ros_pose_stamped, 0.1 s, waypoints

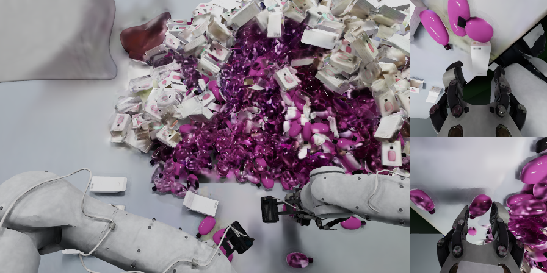R 314 -258 35, 0 0 -100, 100 0 0, 48. L 159 7 73, 1 0 -100, -80 -60 -1, 66. Camera 196 16 805, 43 0 -90, 0 -100 0
right_pose: {position: {x: 0.3138, y: -0.2578, z: 0.0354}, orientation: {x: -0.706, y: -0.708, z: 0.000, w: 0.000}}
right_gripper: {position: 0.0477}
left_pose: {position: {x: 0.1585, y: 0.0073, z: 0.0732}, orientation: {x: -0.895, y: 0.446, z: -0.002, w: 0.003}}
left_gripper: {position: 0.0657}

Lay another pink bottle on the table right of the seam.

right_pose: {position: {x: 0.3137, y: -0.2577, z: 0.0356}, orientation: {x: -0.706, y: -0.708, z: -0.002, w: 0.000}}
right_gripper: {position: 0.0300}
left_pose: {position: {x: 0.1605, y: 0.0052, z: 0.0733}, orientation: {x: -0.895, y: 0.446, z: -0.003, w: 0.003}}
left_gripper: {position: 0.0669}
